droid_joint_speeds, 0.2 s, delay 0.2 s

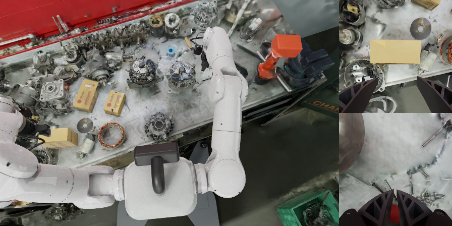R joints 16 -79 -84 -40 92 20 58, 596 -281 95, 11 1 -99, 88 -47 10, 6. L joints 92 68 -46 -107 -112 42 -41, 236 495 233, 0 0 -100, 3 -100 0, 70. Camera -48 -31 1150, 35 -2 -94, -9 -100 -1

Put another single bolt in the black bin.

[0.50, 0.06, -0.14, -0.08, -0.14, -0.04, 0.45, 1.00, 0.00, 0.00, 0.00, 0.00, 0.00, 0.00, 0.00, 0.12]
